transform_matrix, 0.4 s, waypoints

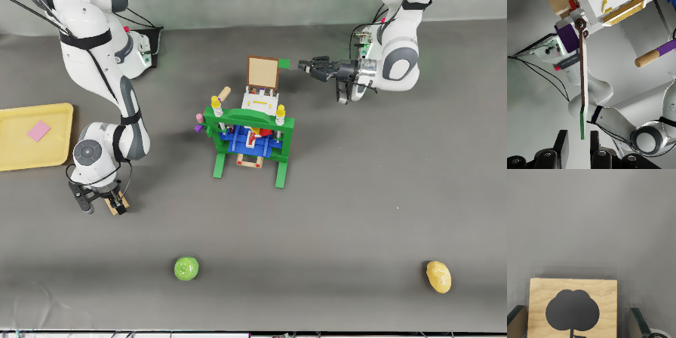R 585 -497 9, 15 -21 -97, -81 -59 0, 84. L 187 167 221, -18 -98 -1, 89 -16 42, 20. Camera 827 39 1061, -32 -4 -95, 0 100 -4
right matrix: 0.573 -0.805 0.154 0.585 -0.777 -0.593 -0.211 -0.497 0.261 0.001 -0.965 0.009; gripper: 0.084
left matrix: 0.417 0.891 -0.177 0.187 -0.069 -0.163 -0.984 0.167 -0.906 0.423 -0.006 0.221; gripper: 0.020

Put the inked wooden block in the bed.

right matrix: 0.575 -0.804 0.154 0.589 -0.776 -0.595 -0.208 -0.495 0.258 0.000 -0.966 0.008; gripper: 0.085
left matrix: 0.417 0.891 -0.178 0.187 -0.070 -0.163 -0.984 0.167 -0.906 0.423 -0.006 0.221
